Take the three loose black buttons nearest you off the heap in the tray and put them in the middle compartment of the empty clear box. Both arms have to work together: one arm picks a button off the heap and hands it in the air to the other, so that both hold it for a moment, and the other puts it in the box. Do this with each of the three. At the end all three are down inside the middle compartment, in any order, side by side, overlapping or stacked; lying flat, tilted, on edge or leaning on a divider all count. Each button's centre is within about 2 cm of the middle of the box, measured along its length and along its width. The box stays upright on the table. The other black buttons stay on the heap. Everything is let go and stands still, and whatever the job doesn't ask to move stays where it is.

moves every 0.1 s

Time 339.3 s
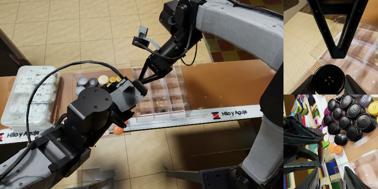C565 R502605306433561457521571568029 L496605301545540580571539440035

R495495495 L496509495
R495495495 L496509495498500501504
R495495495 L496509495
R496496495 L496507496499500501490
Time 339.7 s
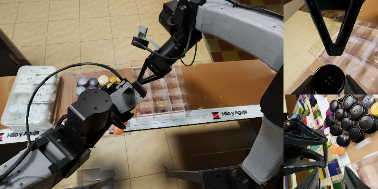C565 R501604305432559457520572567029 L496607301545541579570538440035

R497497497 L498504497
L499500499500500500504
L500497500
L500497500501500499490
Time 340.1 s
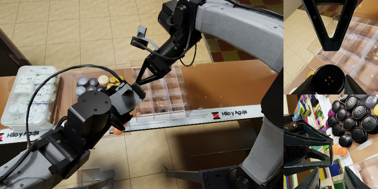C565 R501604305432559456520572566029 L495608300545542579570538440035

L500498500
L500499500500500500504
hold
L500500500500500500490
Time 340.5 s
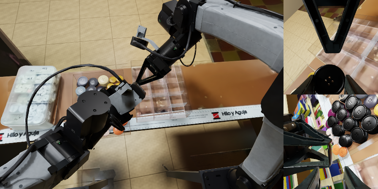C565 R501604305432559456520572566029 L495607300545541579570538440035

hold
L500501500500500500504
R497502499
R493504497 L500501500500500500490
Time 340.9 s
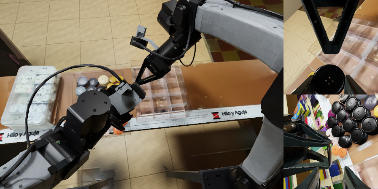C565 R500604305432559457519572567029 L495607300545541579570538440035

R490506493
R489508490 L500501500500500500504
R490507490
R492506492 L500501500500500500490
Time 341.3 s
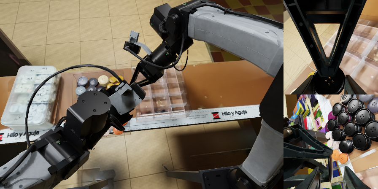C565 R496607303432559457518571568029 L495607300545541579570538440035

R496504494498501498500
R498503496 L500501500500500500504
R500502497499501499472
R501501498499501499472 L500501500500500500490
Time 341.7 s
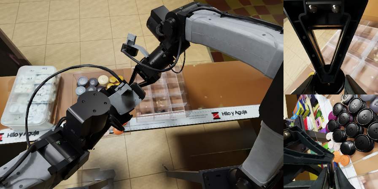C565 R494608302432559456519571567007 L495607300545541579570538440035

R502501498499501499491
R501499498 L500500500500500500504
R501499498
R501499498 L500500500500500501490
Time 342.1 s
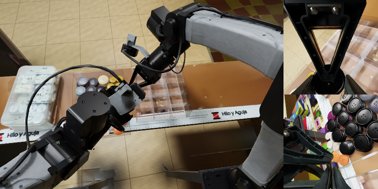C565 R495608302432560457519571568004 L495607300546541579570538440035

R501499498 L499500501
L499500501500500501504
hold
L499500501500499501490
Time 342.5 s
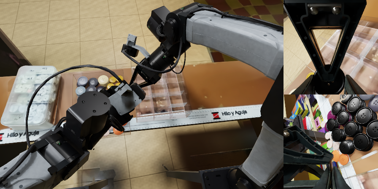C565 R495608301432560457520571568004 L495607300546541579570537439035

hold
L499500501500499501504
L499499501500499501514
L498499501500499501512
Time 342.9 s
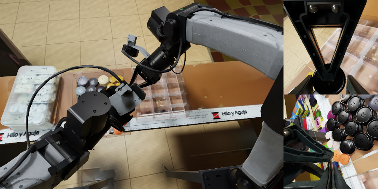C565 R495608301432559457521572566004 L495608300545542579570538440042

L499498502501499500508
R500501501502498501498 L502496501
R501502501503498501498 L503496501
R501503502503498501498 L503497500
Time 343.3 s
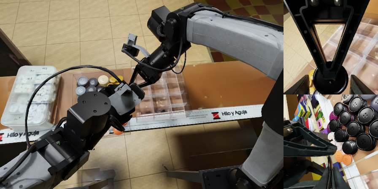C565 R495607301431558456521573565004 L494608300544542580571538441046

R504500503503498500498 L501496497499502500500
R507498505502498500498 L498496494
R515495512507494497498 L489495487492504504500
R522493521513490495498 L481493482486505508500
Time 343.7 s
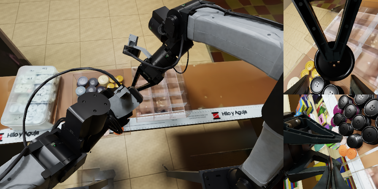C565 R497604299435559453520573565004 L491611296541553574567537436046

R532502533521485492498 L474496482481507510500
R541517538524481488498 L472498485480509510500
R545533537525477484498 L476511486477511511500
R545539536527475483498 L481519488476512512500
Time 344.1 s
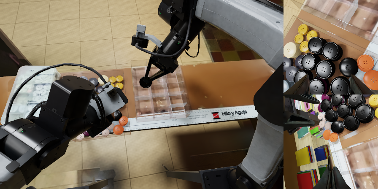C565 R508603307448574456513557581004 L479615290532579553559528424046

R540543531526474482498 L490524492474513513500
R537543527525475481498 L493526495474513513500
R529541523524476481498 L498521499477511512500
R524540518522477480498 L500517500479509511500
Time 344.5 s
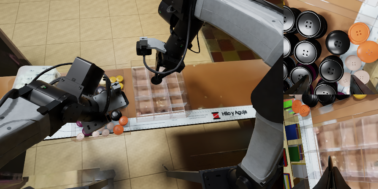C565 R516613313469589467499534594004 L475625287519596521546510412046

R519533510516481482498 L501510502487506506500
R514524507512486485498 L502506503493504502500
R512516507508492490498 L501502501497502500500
R510511507506496493498
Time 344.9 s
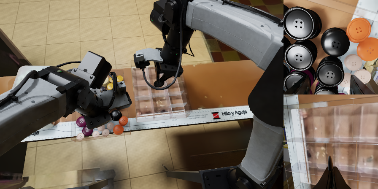C565 R519619314482595473489525596004 L475628287515598512542505409046

R508507506504498495498
R506504506503498496498
R505504506503499497498
R505503506503499497498
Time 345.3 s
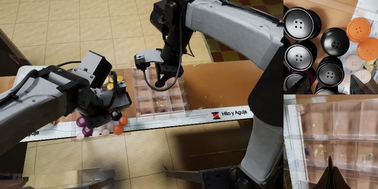C565 R520619314485595474488524596004 L475627287515598512542504409046

R504503505502499497498
R503502503
R501502502
R500502502
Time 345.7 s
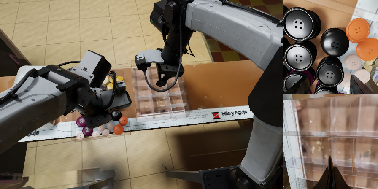C565 R521620315487596476488523597004 L476627287516598511542503409046

hold
hold
hold
hold
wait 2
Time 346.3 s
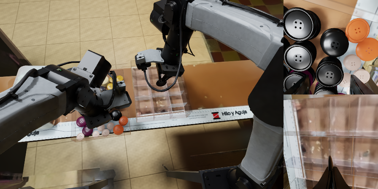C565 R521620315487596476488522597004 L476627287516598511542503409046

hold
hold
hold
hold
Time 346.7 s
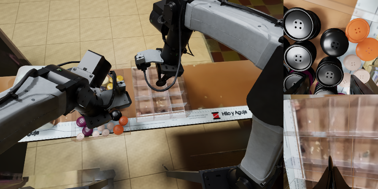C565 R521620315487596476488523597004 L476627287516598511542503409046

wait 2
R500506499 L499501500
R500512499 L499503501499500501500
R500519497 L499505500
R503524492 L499505499498500501500
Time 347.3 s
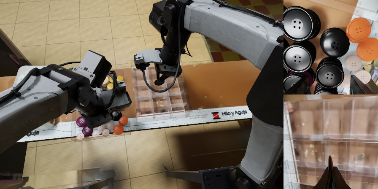C565 R520623317485597479488520597004 L475628287516598510542502409046

R504524490497501498498 L499504499
R504519490497501498498 L499504499
R503516491497501499498 L499504499499501501500
R502514492497501499498 L499505499
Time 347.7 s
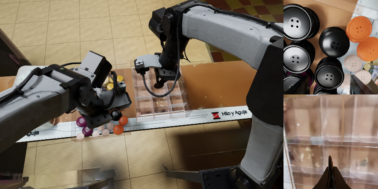C565 R520627317485597479488520597004 L475629287515598508542501409046

R503514491497501499498 L499506499498500501500
R503515491497501498498 L499505498
R503513491497501498498 L499504499
R502512491497501498498 L499504499499500501500
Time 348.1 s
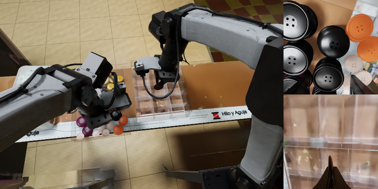C565 R520629317485597479488520597004 L475630287515599507542500409046

R502512491497501498498 L499505498498500501500
R502511491497501498498 L499504498
R503510491497501498498 L500502499
R503508491497501498498
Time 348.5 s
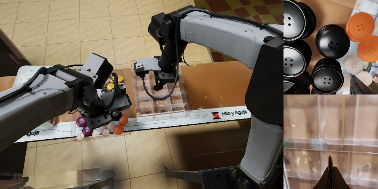C565 R520631316485597479488520597004 L475631286514599505542499409046

R502507491497501499498
R502507492497501499498
R502507492497501499498
R501504493
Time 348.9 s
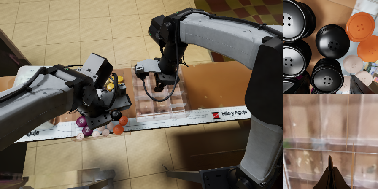C565 R521632315486596477488521597004 L475632286514599505542499409046

R500502496
R500501498
hold
hold
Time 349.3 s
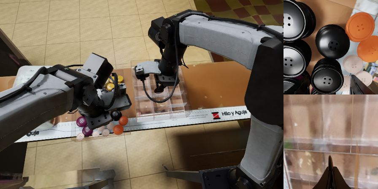C565 R521633314487596476489522597004 L475632286514599505542499409046

hold
hold
hold
hold
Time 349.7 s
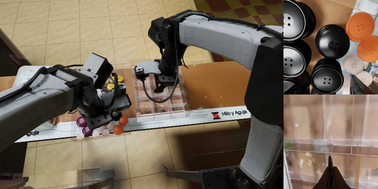C565 R521633314486596476489522597004 L475632286514599505542499409046

R500499500500500500514 L499501501500500500481
R500499500500500500511 L498501502500500500481
R500499500500500500506 L499500502500500500490
L499500502500500500493
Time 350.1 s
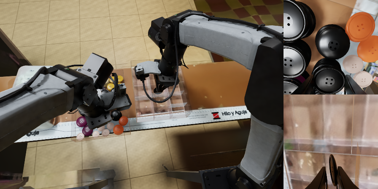C565 R521633314486596476489523597014 L475632286514599505542499409035

R500497501 L499500502500500500494
R500495501501500500500 L499500502500500500494
R499490503503500501500 L499497503501500500490
R498484504505500503500 L499495503502500500490
R497476505507500504500 L500489504504500499504
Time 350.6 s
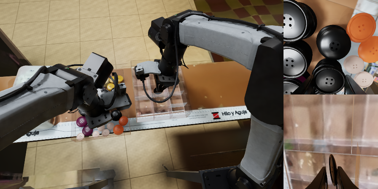C565 R521632314486596476489522597014 L475632287514599505542499409034

R497467505509500505500 L501483506507500498500
R496464504505503506500 L502478506510499496500
R497466502500506507500 L502474507513497495500
R491462500491512510515 L509469509517494493500
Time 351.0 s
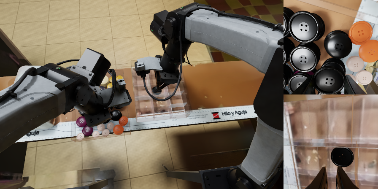C565 R520625313482596476490522597017 L476625289518597515543506410034

R484453499486517514515 L513467508520491491500
R476451499483521517508 L519469507521488491500
R471457495480523517500 L524472507521487490500
R466463490477523517500 L526478509521486490500
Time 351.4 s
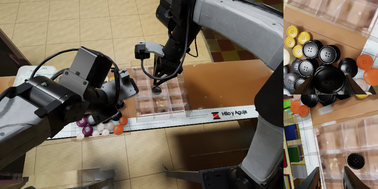C565 R514612311464587466504538592028 L485614295528586542551524417034

R464466487475524517500 L525481510520485490500
R464472487474524517500 L521485509520484490500
R466475486473524517500 L517488508520483490500
R474483487477520514500 L508493504516485493500
